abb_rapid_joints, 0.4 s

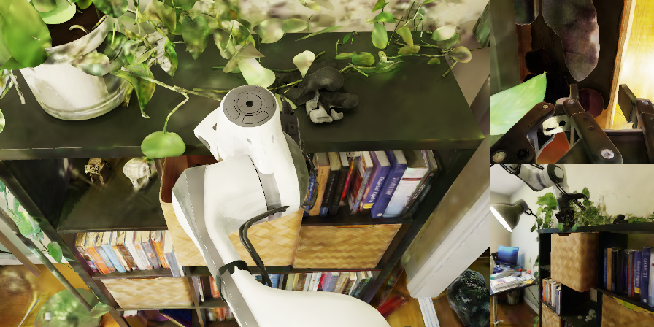R joints 26 -21 -13 -114 -8 111 -75, 516 80 366, 28 1 -96, -96 2 -28, 44. Camera 41 106 1076, 60 -4 -80, -7 -100 0
MoveAbsJ [25.5,-20.9,-12.5,-114.1,-8.1,110.7,-74.6], vmax, fine, tool0;
g_MoveTo 43.6;

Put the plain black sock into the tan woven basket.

MoveAbsJ [23.7,-19.2,-11.7,-110.9,-9.0,108.5,-59.5], vmax, fine, tool0;
g_MoveTo 87.8;
